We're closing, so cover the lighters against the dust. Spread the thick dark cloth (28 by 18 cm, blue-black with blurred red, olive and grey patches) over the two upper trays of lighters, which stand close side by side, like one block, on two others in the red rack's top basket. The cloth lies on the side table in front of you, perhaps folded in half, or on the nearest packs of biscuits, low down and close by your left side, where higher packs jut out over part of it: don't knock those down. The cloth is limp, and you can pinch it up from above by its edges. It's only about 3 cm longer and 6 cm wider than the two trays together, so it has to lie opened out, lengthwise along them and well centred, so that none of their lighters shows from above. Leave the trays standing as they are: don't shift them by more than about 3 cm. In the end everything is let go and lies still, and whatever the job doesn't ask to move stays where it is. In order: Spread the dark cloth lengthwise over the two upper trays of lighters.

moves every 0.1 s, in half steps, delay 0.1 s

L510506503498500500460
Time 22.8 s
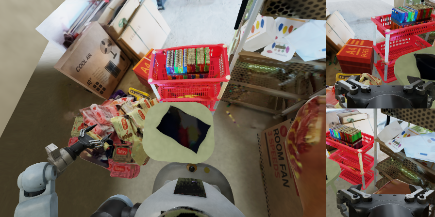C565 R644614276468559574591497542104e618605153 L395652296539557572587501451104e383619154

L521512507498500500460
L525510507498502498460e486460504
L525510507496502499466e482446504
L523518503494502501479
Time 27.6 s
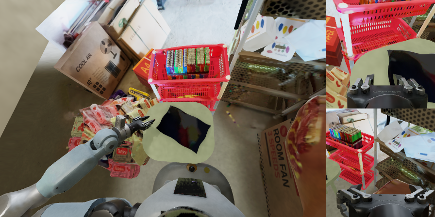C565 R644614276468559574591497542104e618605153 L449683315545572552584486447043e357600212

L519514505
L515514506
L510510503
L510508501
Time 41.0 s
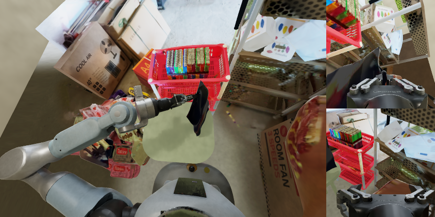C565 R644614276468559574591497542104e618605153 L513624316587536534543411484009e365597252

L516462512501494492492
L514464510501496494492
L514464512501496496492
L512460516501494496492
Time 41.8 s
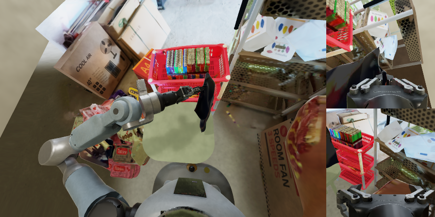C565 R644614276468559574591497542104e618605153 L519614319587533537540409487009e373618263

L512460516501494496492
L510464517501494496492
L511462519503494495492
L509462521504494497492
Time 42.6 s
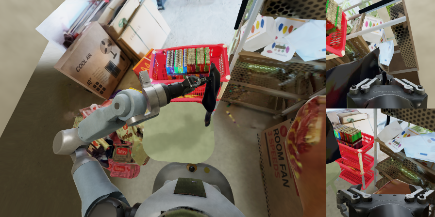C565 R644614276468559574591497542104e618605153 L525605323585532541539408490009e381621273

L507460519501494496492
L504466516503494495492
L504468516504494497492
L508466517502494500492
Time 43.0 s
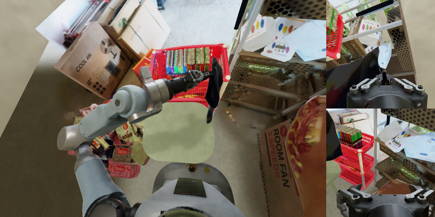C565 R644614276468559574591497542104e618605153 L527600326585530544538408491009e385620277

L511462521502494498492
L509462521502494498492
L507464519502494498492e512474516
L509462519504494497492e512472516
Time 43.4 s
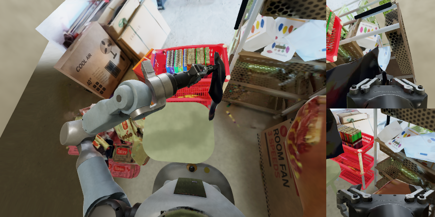C565 R644614276468559574591497542104e618605153 L529596328583531546538408492009e389618281

L511462521504494497492
L511462519502494498492
L504470516
L504470516
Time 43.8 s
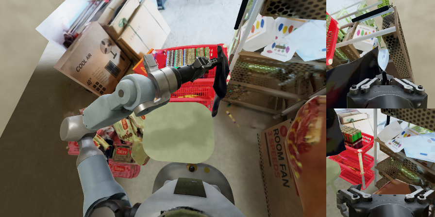C565 R644614276468559574591497542104e618605153 L532591331582530548538408493009e392614284

L507470519502494498492
L509464521502494498492
L511464521502494498492
L509464523502494498492e516470514
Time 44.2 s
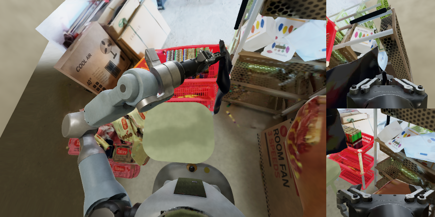C565 R644614276468559574591497542104e618605153 L534588334581531549538408494009e396611287

L509464521502494498492e516472514
L509462521504494497492
L509468519504494497492
L507470521502494498492
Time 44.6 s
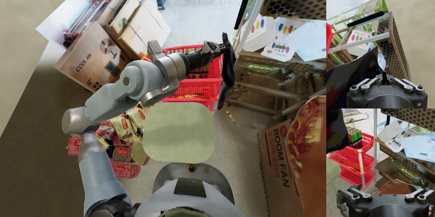C565 R644614276468559574591497542104e618605153 L537584337580530551538408494009e399607290

L509468523
L509466525502494500492
L508468527502494500492e530494516
L509466525502494498492e532498516
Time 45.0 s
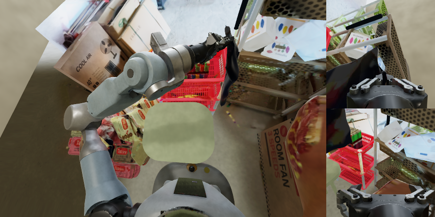C565 R644614276468559574591497542104e618605153 L540580340579531553540408495009e404605292

L509466525502494498492
L507470521
L505472524
L506474527502496498492
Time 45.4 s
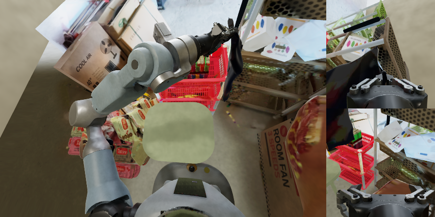C565 R644614276468559574591497542104e618605153 L542577344578531555540408496009e409603295

L508472529502494498492e528494512
L510472529e530494512
L510474527502496500492
L504474528
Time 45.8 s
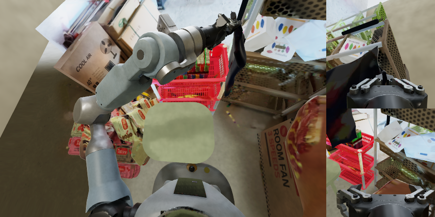C565 R644614276468559574591497542104e618605153 L545575349576532556541409496009e413603297

L506476527
L504480532
L504482532502496498492
L504480532
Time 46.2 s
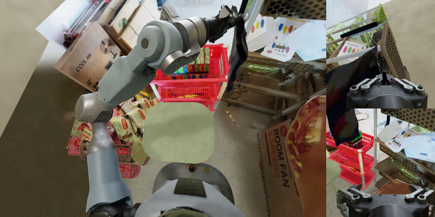C565 R644614276468559574591497542104e618605153 L547574354576532557541409497009e416601298

L506480531502496500492
L505480534
L504480532
L502484532
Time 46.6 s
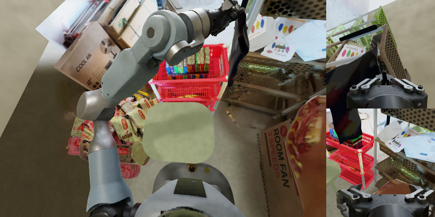C565 R644614276468559574591497542104e618605153 L549573360575533558542409497009e420599299

L502486532
L500486532502496500492
L501486534
L500484532
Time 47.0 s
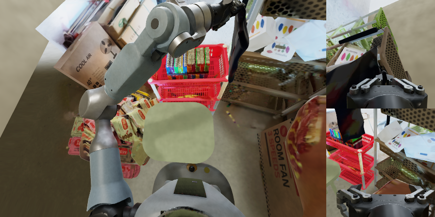C565 R644614276468559574591497542104e618605153 L550574366574533558543410497009e422599299

L501488534
L500486532
L500486526
L500486526
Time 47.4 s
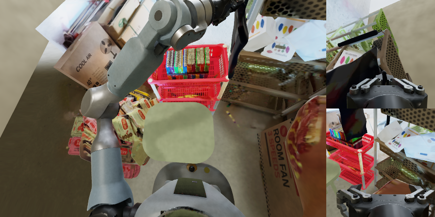C565 R644614276468559574591497542104e618605153 L551574371574533558543410497009e424598300

L500486530502498500492
L500486532
L500484532
L500486530
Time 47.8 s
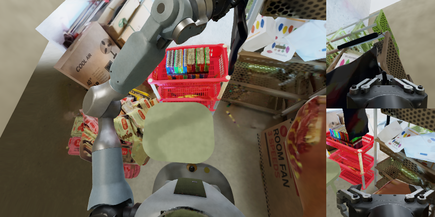C565 R644614276468559574591497542104e618605153 L552575377574534558544410497009e427597300

L500486528
L500486526
L499486524
L499486522
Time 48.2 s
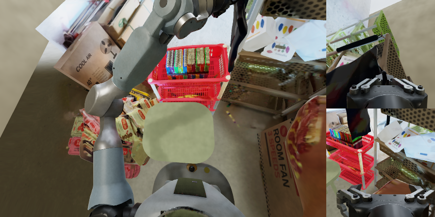C565 R644614276468559574591497542104e618605153 L553575381574534558544410497009e429597301

L499484520502498500492
L498484516
L498482516
L498484514
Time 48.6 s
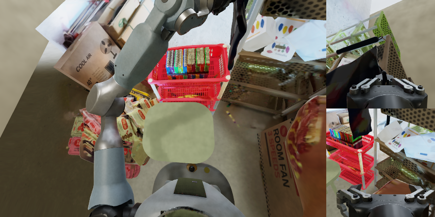C565 R644614276468559574591497542104e618605153 L553576385573535558544410497009e431596301

L498484514
L498484512
L498484512
L498484512
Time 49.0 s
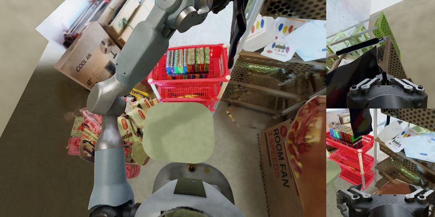C565 R644614276468559574591497542104e618605153 L554576387573535558544410497009e432596301

L498484512
L498484512
L498484512
L498484512
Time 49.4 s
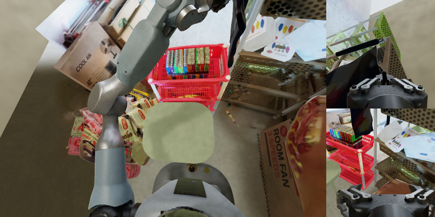C565 R644614276468559574591497542104e618605153 L554576389573535558544410497009e433595301

L498484512
L500482512
L499482510
L497482506
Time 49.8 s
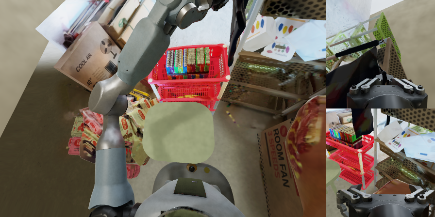C565 R644614276468559574591497542104e618605153 L554577390573535558544410497009e434595302

L496484503
L496484503
L496482503
L496482503
L496486503
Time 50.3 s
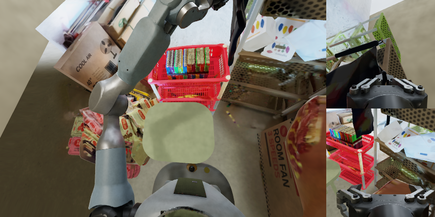C565 R644614276468559574591497542104e618605153 L554576391573534559544410497009e434595302

L498492502
L498496500
hold
hold
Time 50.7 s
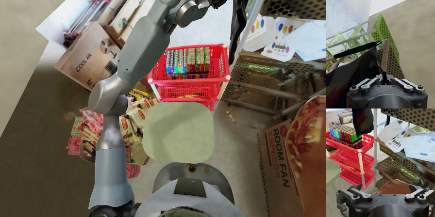C565 R644614276468559574591497542104e618605153 L554575391573534559544410497009e434594301

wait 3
L498512500501500506492
L496524501501500508492
L498524500499500508492
L494528501499500508492
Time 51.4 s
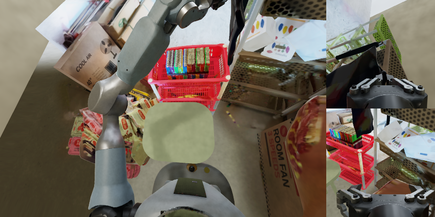C565 R644614276468559574591497542104e618605153 L553576391572535560546412496009e434594301

L492528501501502508492
L490532499501502510492
L488536502499500510492
L490534499499500510492
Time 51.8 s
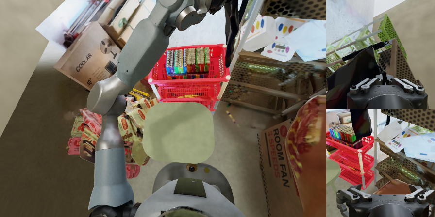C565 R644614276468559574591497542104e618605153 L551581391570539560551414496009e433594301

L490532499499500508492
L484524500499500508492
L476520501499500506492
L472514502501500506492
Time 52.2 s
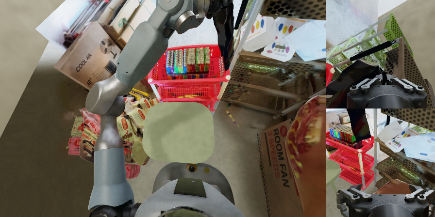C565 R644614276468559574591497542104e618605153 L548586392568543560556417496009e431595301

L472514500501502506492
L474516500501502506492
L472516502499500506492
L480516501
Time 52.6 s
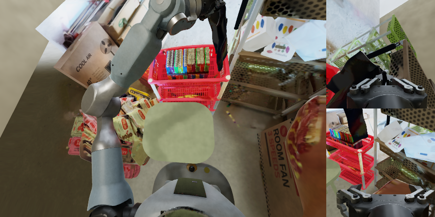C565 R644614276468559574591497542104e618605153 L542588392566545560559419495009e427595300

L480510499499500504492
L476510499
L472508502501500504492e486512498
L472508502
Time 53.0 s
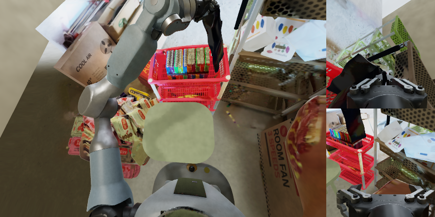C565 R644614276468559574591497542104e618605153 L537589392565547560561421496009e424595300

L474510500499502504492
L472510500
L472506502501500504492
L478504501
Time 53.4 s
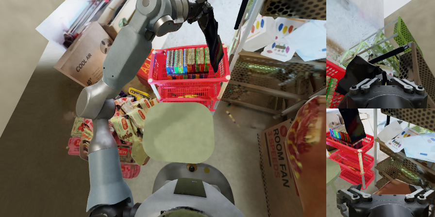C565 R644614276468559574591497542104e618605153 L531590393564548560563422495009e421597299

L478506499
L474510500499500504492
L470510502499500506492
L474508500
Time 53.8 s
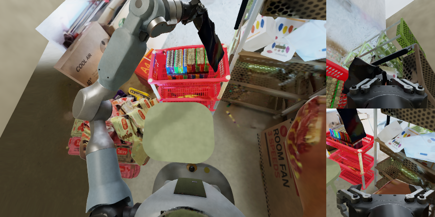C565 R644614276468559574591497542104e618605153 L526591393563550560565424495009e417597298

L472508502501500504492
L472510502
L472512500499502504492
L478510501
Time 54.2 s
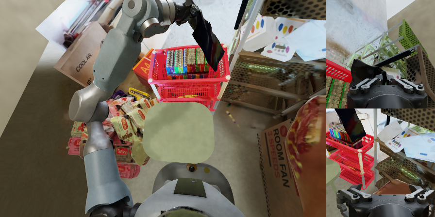C565 R644614276468559574591497542104e618605153 L521591394562551560566425495009e414597297

L478512501499500504492
L476514501499500506492
L472516502501500506492
L474516502501500506492
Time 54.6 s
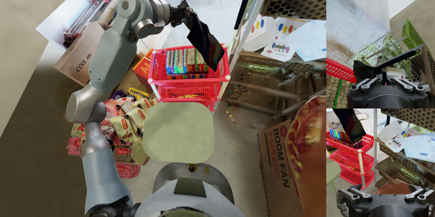C565 R644614276468559574591497542104e618605153 L516593394560553560569428495009e411597296

L472516502
L472518502499500506492
L472518502499500506492
L480514501
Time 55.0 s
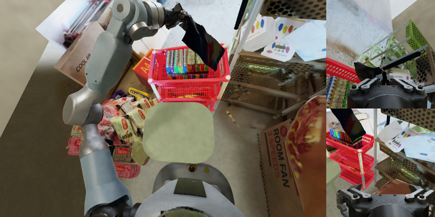C565 R644614276468559574591497542104e618605153 L510595394558554560571430494009e408597294

L480516501499500504492
L478520501499500506492
L474522502499500508492
L472522502499500508492
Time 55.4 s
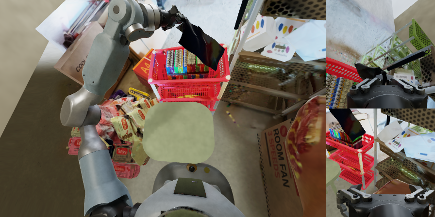C565 R644614276468559574591497542104e618605153 L506597395557556560573432494009e406598293

L472522502499500506492
L472522502501500506492
L472522502501500506492
L482518500
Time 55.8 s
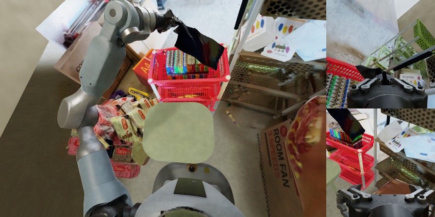C565 R644614276468559574591497542104e618605153 L500600395554558561576435494009e403598292

L484520500499500504492e489494493
L482526500499500506492e487494492
L478526501499500508492
L478526501499500508492
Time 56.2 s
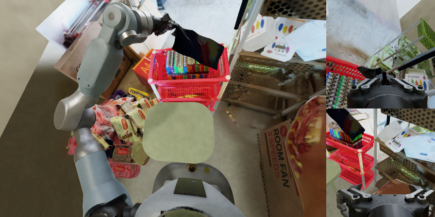C565 R644614276468559574591497542104e618605153 L496603395552560561578437494009e400598291

L478526501499500506492
L476528501499500506492
L476530501501500506492
L484522500
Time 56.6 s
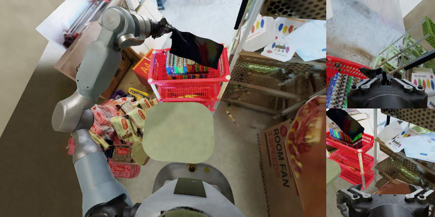C565 R644614276468559574591497542104e618605153 L492607396550561561580441494009e398598289

L486524498499500506492
L484528500499502508492
L480532501499500508492
L480532501499500506492
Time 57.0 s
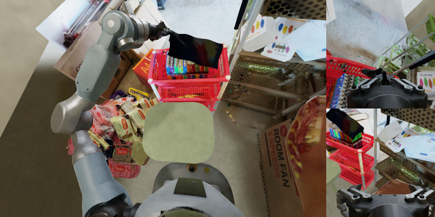C565 R644614276468559574591497542104e618605153 L489611396548563562582444493009e397599288

L480532501499500506492
L480532501499500506492e487494492
L480532501499500506492e486490490
L486524500
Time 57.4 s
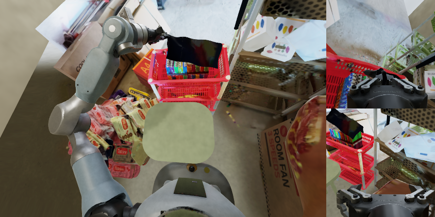C565 R644614276468559574591497542104e618605153 L485616396545565562585447493009e395600287

L488524500499500506492
L486528500499500508492
L484534500499500508492
L484536500499500508492
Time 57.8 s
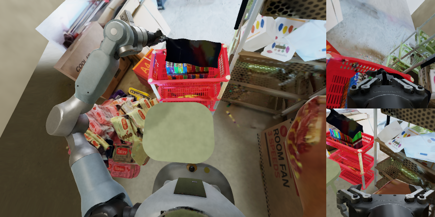C565 R644614276468559574591497542104e618605153 L482620397543566562587450493009e393599286

L484536498499500508492e491486493
L486536498499500508492e491482491
L484532500499500510492
L488526500499500506492
